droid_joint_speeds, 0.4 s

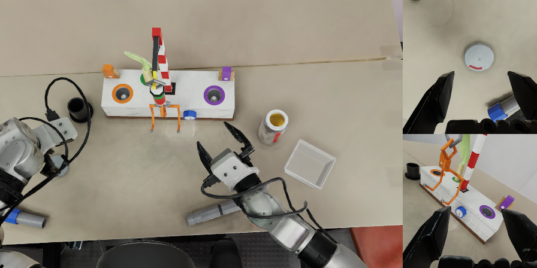R joints -16 -62 31 -37 39 13 -16, 309 -75 152, 84 52 -16, 54 -78 32, 62. L joints -68 74 -66 7 -13 56 -73, 277 279 61, 0 0 -100, -82 -57 1, 66. Camera 79 -54 924, 29 0 -96, 1 -100 0

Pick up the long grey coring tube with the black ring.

[-0.15, -0.39, -0.09, 0.12, 0.09, -0.15, 0.80, 0.37, -0.01, -0.01, 0.00, 0.00, 0.00, -0.01, 0.00, 0.21]
